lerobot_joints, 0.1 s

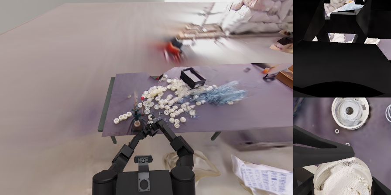R joints -43 21 44 -74 -41 -1 75, 553 -126 90, 32 19 -93, 52 -85 0, 63. L joints 34 3 -36 50 -9 -23 18, 552 -124 88, 54 -84 -4, -80 -49 -34, 83. Camera -122 -9 1235, 69 -3 -72, -4 -100 0
{"right_j1.pos": -43.2, "right_j2.pos": 20.6, "right_j3.pos": 43.8, "right_j4.pos": -74.3, "right_j5.pos": -41.2, "right_j6.pos": -1.0, "right_j7.pos": 74.9, "right_grip.pos": 63, "left_j1.pos": 34.2, "left_j2.pos": 2.5, "left_j3.pos": -36.1, "left_j4.pos": 50.0, "left_j5.pos": -9.3, "left_j6.pos": -23.5, "left_j7.pos": 18.3, "left_grip.pos": 83}

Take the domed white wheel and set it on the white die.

{"right_j1.pos": -43.2, "right_j2.pos": 20.6, "right_j3.pos": 43.8, "right_j4.pos": -74.3, "right_j5.pos": -41.2, "right_j6.pos": -1.0, "right_j7.pos": 74.9, "right_grip.pos": 50, "left_j1.pos": 34.2, "left_j2.pos": 2.5, "left_j3.pos": -36.1, "left_j4.pos": 50.0, "left_j5.pos": -9.2, "left_j6.pos": -23.6, "left_j7.pos": 18.4, "left_grip.pos": 50}
